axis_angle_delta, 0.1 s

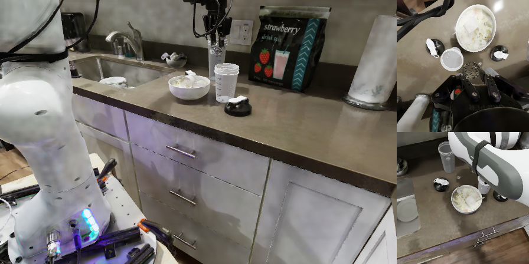R 610 154 206, 11 1 -99, 10 99 2, 46. Camera -23 -498 352, 55 66 -51, 77 -64 0

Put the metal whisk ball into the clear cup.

position: -1.0 -2.8 0.4; rotation: 0.04 0.83 0.56 4.6; gripper: 0.5
